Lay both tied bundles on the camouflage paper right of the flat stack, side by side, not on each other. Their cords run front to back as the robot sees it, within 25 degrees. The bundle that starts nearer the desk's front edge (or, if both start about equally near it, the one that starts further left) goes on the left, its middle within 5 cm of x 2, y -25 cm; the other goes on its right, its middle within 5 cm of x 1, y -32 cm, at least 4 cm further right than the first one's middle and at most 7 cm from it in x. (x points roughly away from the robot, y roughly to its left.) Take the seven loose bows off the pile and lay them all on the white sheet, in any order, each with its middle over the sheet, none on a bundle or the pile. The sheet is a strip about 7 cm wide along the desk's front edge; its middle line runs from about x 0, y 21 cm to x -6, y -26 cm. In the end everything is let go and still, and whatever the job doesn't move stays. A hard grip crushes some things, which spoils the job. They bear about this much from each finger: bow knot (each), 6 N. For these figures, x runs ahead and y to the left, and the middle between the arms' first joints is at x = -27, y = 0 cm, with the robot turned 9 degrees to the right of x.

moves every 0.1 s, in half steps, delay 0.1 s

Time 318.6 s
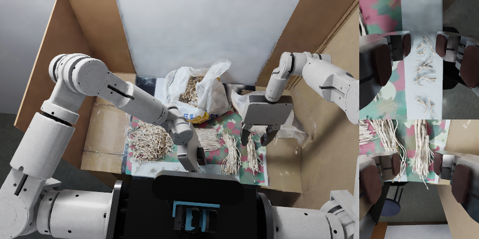C568 R581785340503597476600496493070e589620308 L527813316532592478487481403047e446644336

hold
L500500500500500500507
hold
hold
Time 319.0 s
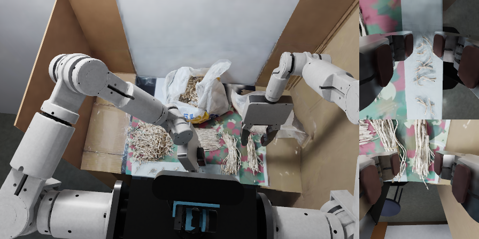C568 R581785340503597476600496493069e589620308 L527813316532592478487481403051e446644336

hold
hold
L500500500500500500507
hold
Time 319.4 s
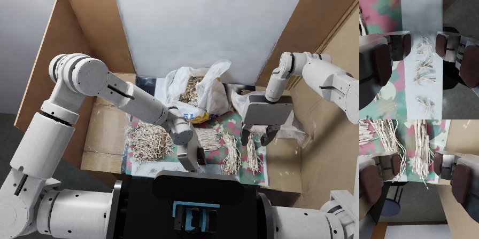C568 R581785340503597476600496493070e589620308 L527813316532592478487481403050e446644336

hold
L500500500500500500509
hold
hold
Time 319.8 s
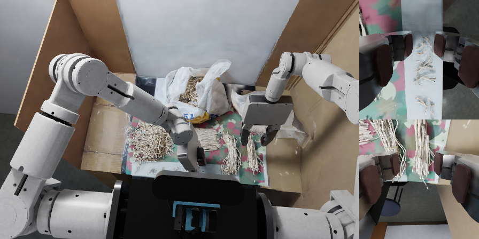C568 R581785340503597476600496493070e589620308 L527813316532592478487481403050e446644336

L500500500500500500507
hold
hold
hold
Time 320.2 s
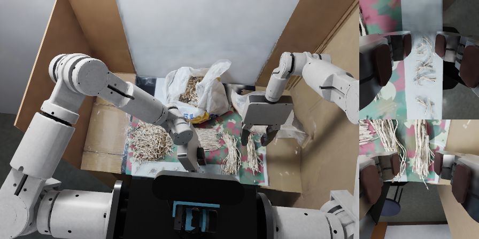C568 R581785340503597476600496493069e589620308 L527813316532592478487481403048e446644336

hold
L500500500500500500507
hold
hold
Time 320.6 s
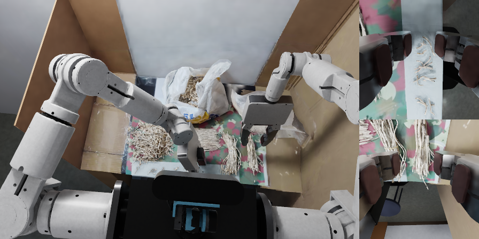C568 R581785340503597476600496493070e589620308 L527813316532592478487481403044e446644336

L500500500500500500509
hold
hold
L500500500500500500507
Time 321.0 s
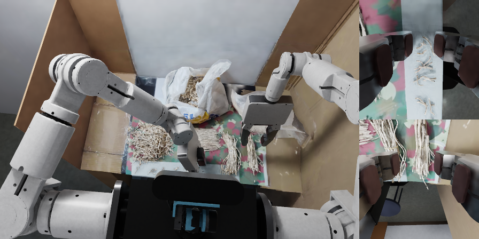C568 R581785340503597476600496493069e589620308 L527813316532592478487481403049e446644336

hold
hold
hold
hold
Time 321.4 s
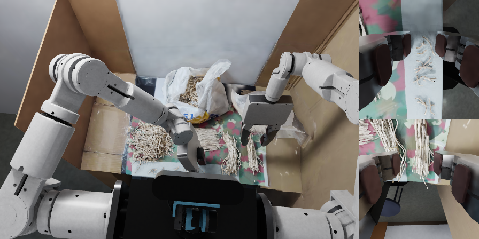C568 R581785340503597476600496493070e589620308 L527813316532592478487481403043e446644336

L500500500500500500508
hold
hold
L500500498500500500508
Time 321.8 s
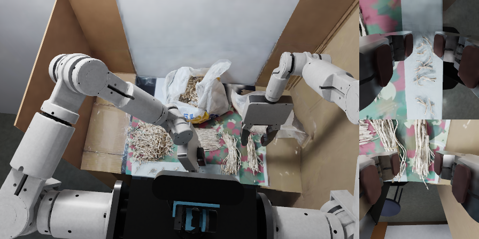C568 R581785340503597476600496493069e589620308 L527813316532592478487481403053e446644336

L500500500
hold
hold
hold
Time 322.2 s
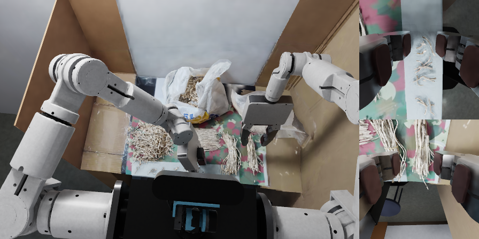C568 R581785340503597476600496493070e589620308 L527813316532592478487481403049e446644336

L500500500500500500507
hold
hold
L500500500500500500508
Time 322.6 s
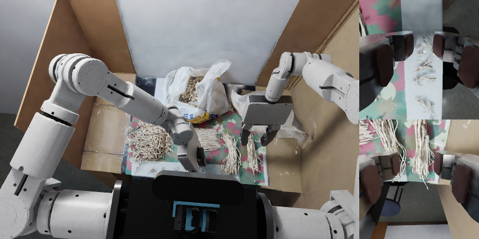C568 R581785340503597476600496493069e589620308 L527813316532592478487481403054e446644336

hold
hold
L500500500500500500507
hold
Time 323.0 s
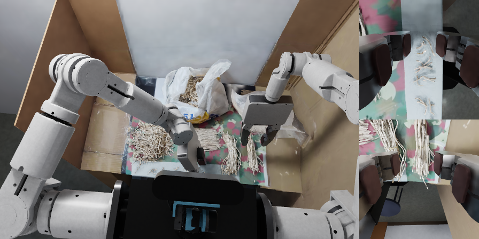C568 R581785340503597476600496493070e589620308 L527813316532592478487481403046e446644336

hold
L500500500500500500505
hold
L500500500500500500505
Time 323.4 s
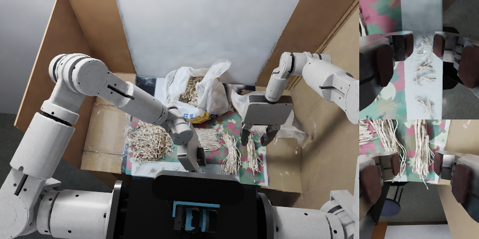C568 R581785340503597476600496493069e589620308 L527813316532592478487481403052e446644336

hold
hold
L500500500500500500508
hold
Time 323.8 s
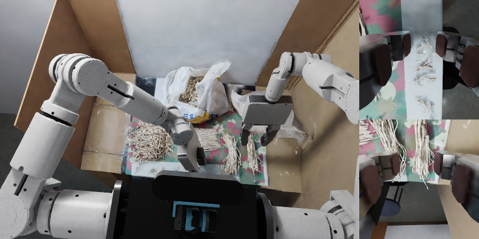C568 R581785340503597476600496493070e589620308 L527813316532592478487481403049e446644336

hold
L500500500500500500508
hold
hold
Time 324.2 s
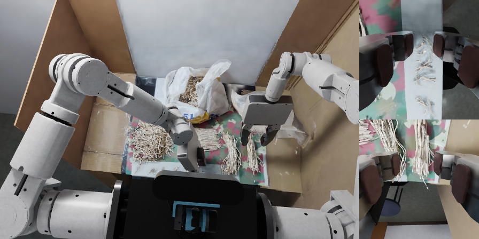C568 R581785340503597476600496493070e589620308 L527813316532592478487481403052e446644336

hold
hold
L500500500500500500508
hold
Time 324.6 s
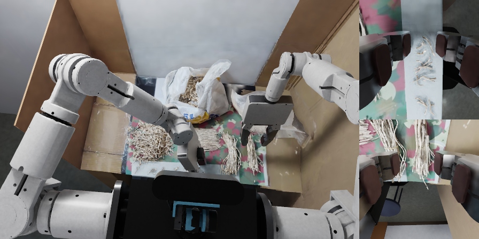C568 R581785340503597476600496493069e589620308 L527813316532592478487481403047e446644336

hold
L500500500500500500508
hold
hold
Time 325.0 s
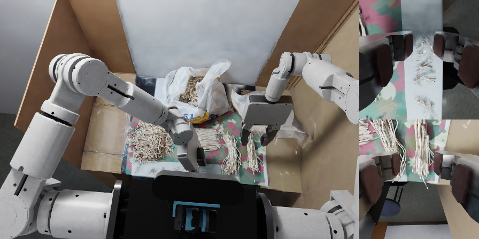C568 R581785340503597476600496493070e589620308 L527813316532592478487481403050e446644336

hold
hold
L500500500500500500506
hold
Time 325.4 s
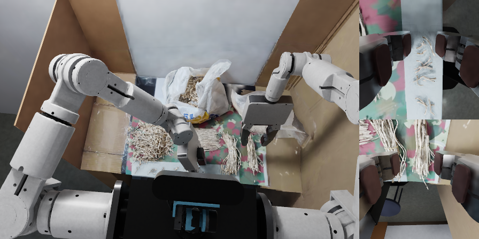C568 R581785340503597476600496493069e589620308 L527813316532592478487481403051e446644336

hold
L500500498500500500508
hold
hold
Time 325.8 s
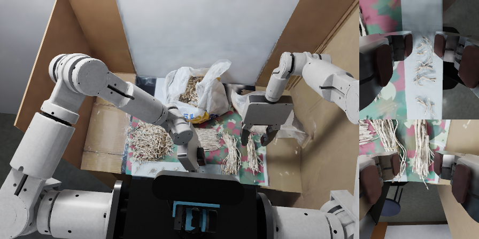C568 R581785340503597476600496493070e589620308 L528813317532592478487482403050e446644336

L500500500500500500507
L496488502
L492476505
L481434514500500500506
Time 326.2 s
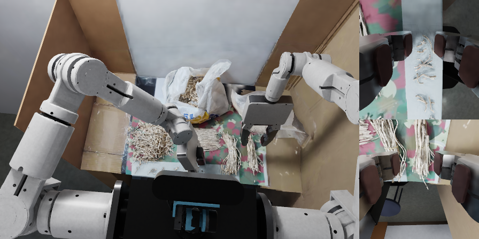C568 R581785340503597476600496493070e589620308 L525809317532592478487481403049e442639335

L472398522
L470382529502500500530
L470382529502500500529e411438488
L482418520500498498535e433464496
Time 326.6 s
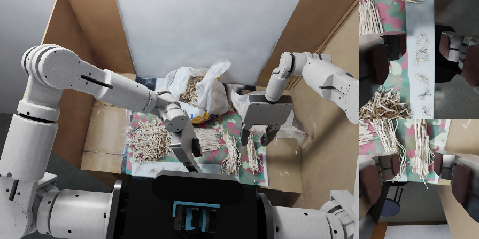C568 R581785340503597476600496493070e589620308 L519789321531593478487481403078e432630333

L493454513500498498525
L496482504500500500509
L498496502
hold
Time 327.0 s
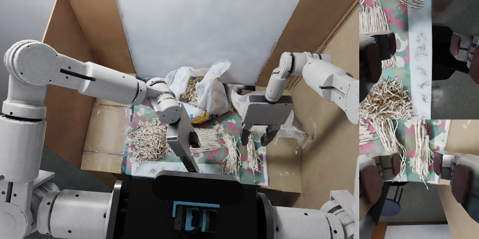C568 R581785340503597476600496493070e589620308 L518783322531592478487481403099e426626333

hold
hold
hold
hold
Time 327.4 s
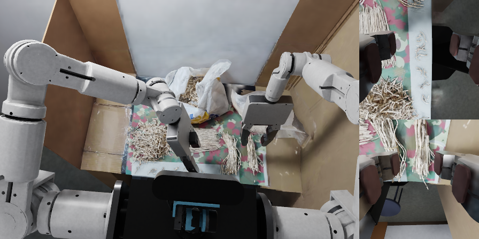C568 R581785340503597476600496493069e589620308 L518783322531592478487481403099e426626333

hold
hold
hold
hold
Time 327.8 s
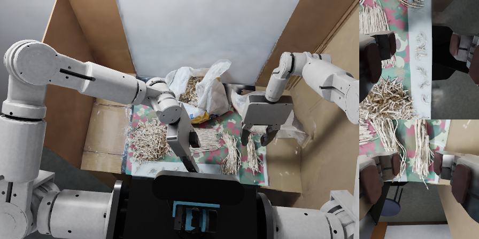C568 R581785340503597476600496493070e589620308 L518783322531592478487481403099e426626333

hold
hold
hold
hold
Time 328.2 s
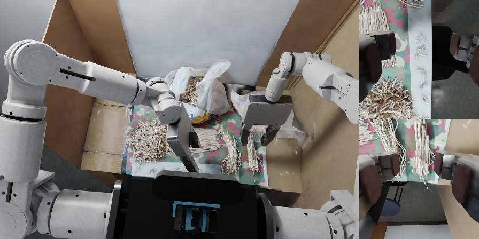C568 R581785340503597476600496493069e589620308 L518783322531592478487481403099e426626333

hold
hold
hold
hold
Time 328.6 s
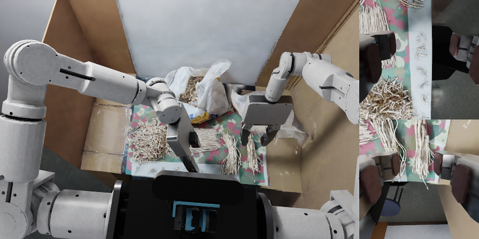C568 R581785340503597476600496493070e589620308 L518783322531592478487481403100e426626333

hold
hold
L500500500500500500505
hold
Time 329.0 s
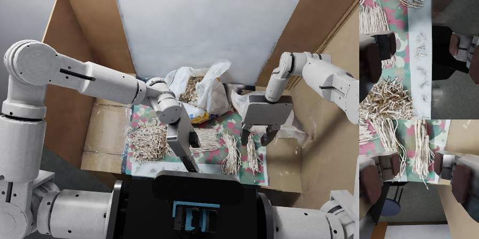C568 R581785340503597476600496493070e589620308 L518783322531592478487481403101e426626333

hold
hold
hold
hold
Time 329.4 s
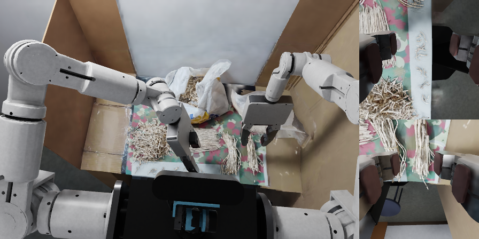C568 R581785340503597476600496493070e589620308 L518783322531592478487481403102e426626333

hold
hold
hold
hold
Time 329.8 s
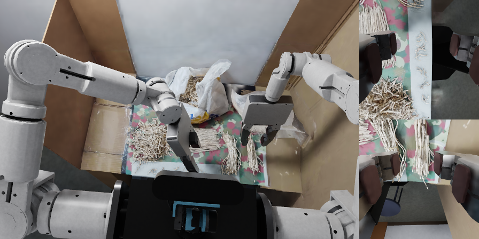C568 R581785340503597476600496493069e589620308 L518783322531592478487481403102e426626333

hold
hold
hold
hold
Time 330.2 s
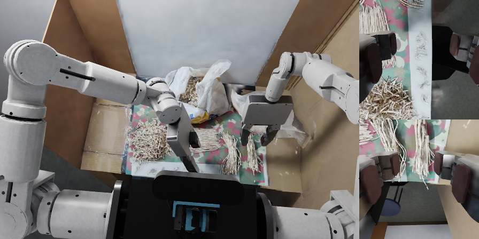C568 R581785340503597476600496493070e589620308 L518783322531592478487481403102e426626333

hold
hold
hold
hold
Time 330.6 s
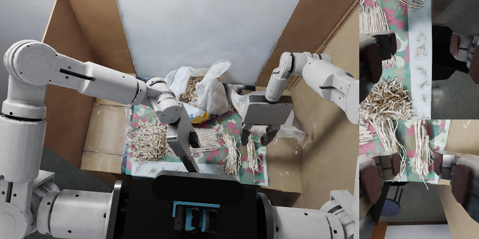C568 R581785340503597476600496493070e589620308 L518783322531592478487481403102e426626333

hold
hold
hold
hold
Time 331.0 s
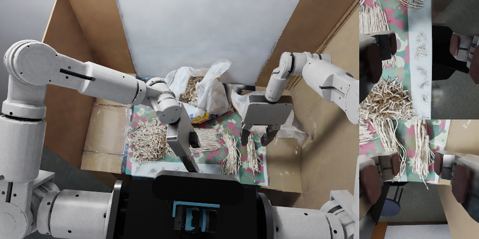C568 R581785340503597476600496493069e589620308 L518783322531592478487481403102e426626333

hold
hold
hold
hold
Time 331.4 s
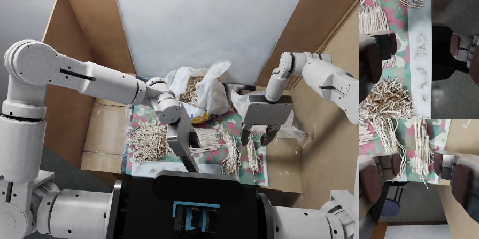C568 R581785340503597476600496493070e589620308 L518783322531592478487481403102e426626333

hold
hold
hold
hold
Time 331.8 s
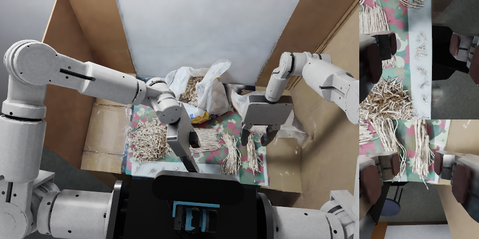C568 R581785340503597476600496493069e589620308 L518783322531592478487481403102e426626333

hold
hold
hold
hold
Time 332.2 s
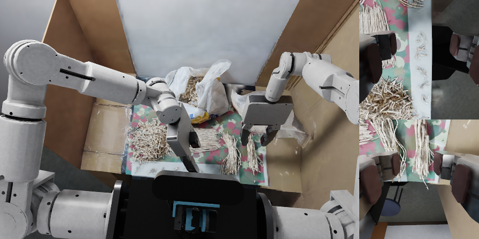C568 R581785340503597476600496493070e589620308 L518783322531592478487481403102e426626333

hold
hold
hold
hold
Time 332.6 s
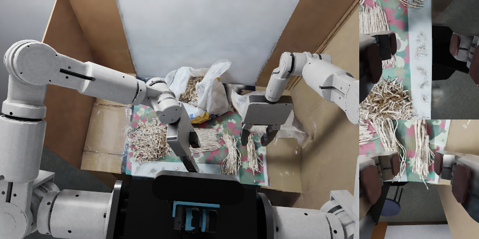C568 R581785340503597476600496493069e589620308 L518783322531592478487481403102e426626333

hold
hold
hold
hold
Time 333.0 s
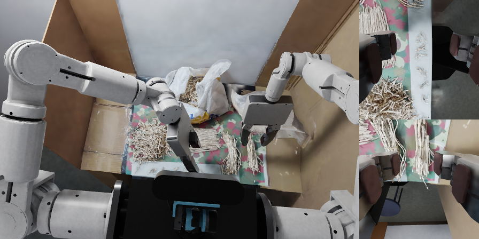C568 R581785340503597476600496493070e589620308 L518783322531592478487481403102e426626333

hold
hold
hold
hold
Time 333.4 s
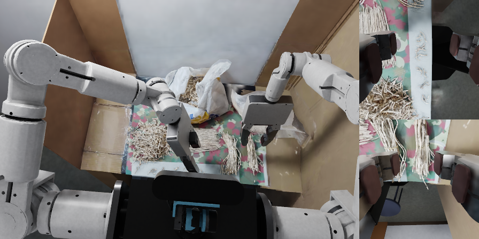C568 R581785340503597476600496493070e589620308 L518783322531592478487481403102e426626333

hold
hold
hold
hold
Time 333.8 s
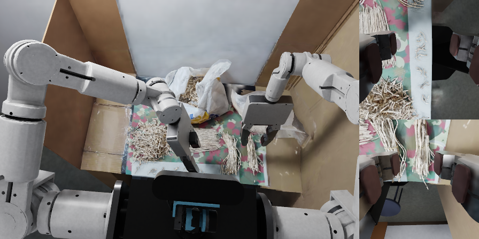C568 R581785340503597476600496493070e589620308 L518783322531592478487481403102e426626333

hold
hold
hold
hold
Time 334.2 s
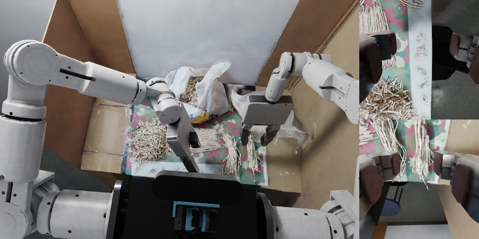C568 R581785340503597476600496493069e589620308 L518783322531592478487481403102e426626333

done
